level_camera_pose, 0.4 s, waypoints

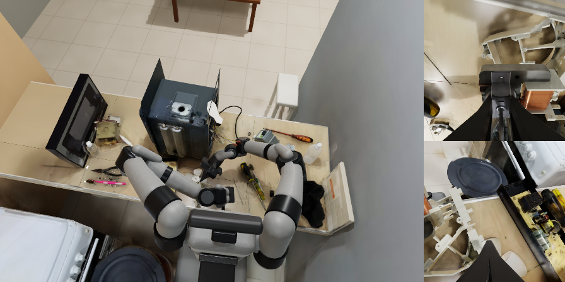R -26 1128 393, -57 59 -58, -82 -36 45, 0. L 51 1123 322, -11 95 29, -99 -9 -8, 15. Camera 1242, 2 89 46, 100 -2 0
R493782348443559442418464545000 L513781331489595529401491492015

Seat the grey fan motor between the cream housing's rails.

R493782348444559442417465544000 L513782332464590524409472470000
